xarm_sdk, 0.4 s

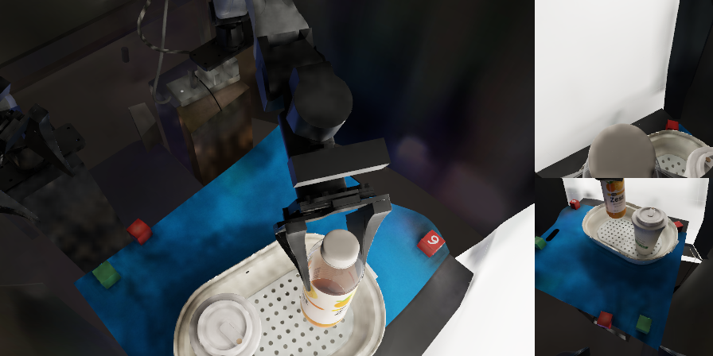R 236 -253 172, 71 36 -60, 44 -90 -2, 74. L 578 -56 182, 82 -44 -37, -48 -88 1, 61. Camera 653 -232 670, -40 36 -84, 68 74 0
right.set_servo_cartesian([236.0, -252.8, 172.0, -178.3, -53.0, 24.6])
right.set_gripper_position(846)
left.set_servo_cartesian([577.8, -56.5, 181.8, 179.1, -68.3, -27.6])
left.set_gripper_position(696)

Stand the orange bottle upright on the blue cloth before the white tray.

right.set_servo_cartesian([236.0, -252.7, 172.1, -178.3, -53.1, 24.7])
left.set_servo_cartesian([568.5, -51.6, 196.1, 179.2, -65.3, -27.6])
left.set_gripper_position(626)
